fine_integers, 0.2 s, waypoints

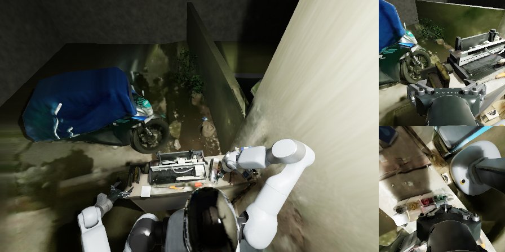R 347 -187 104, -1 19 -98, -85 52 11, 5. L 305 456 135, 76 -32 -57, -38 -92 1, 102. Camera -46 65 1226, 62 -4 -79, -3 -100 3
34742,-18680,10432,-14773,26650,2591,455,30538,45585,13517,25795,-5063,13528,10180

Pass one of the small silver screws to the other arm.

34722,-17813,10603,-12510,27842,2819,0,30534,45572,13497,25794,-5064,13526,9780
